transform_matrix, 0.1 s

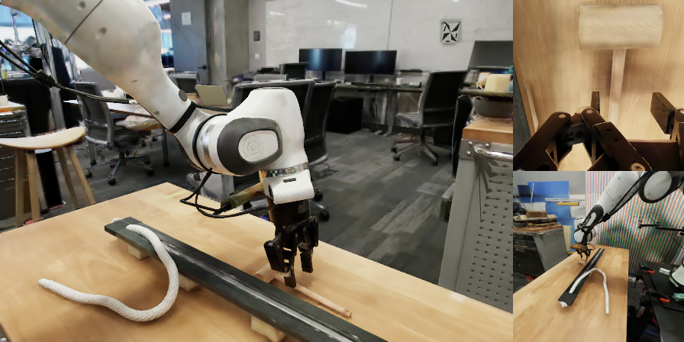R 708 -131 34, 3 -17 -98, 100 2 2, 50. Camera 222 -454 430, 71 63 -31, 66 -75 -1
matrix: -0.018 1.000 0.025 0.708 0.985 0.022 -0.171 -0.131 -0.171 0.022 -0.985 0.034; gripper: 0.050

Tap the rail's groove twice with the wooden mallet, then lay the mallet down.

matrix: -0.021 1.000 0.003 0.699 0.987 0.021 -0.162 -0.128 -0.162 0.000 -0.987 0.111; gripper: 0.084
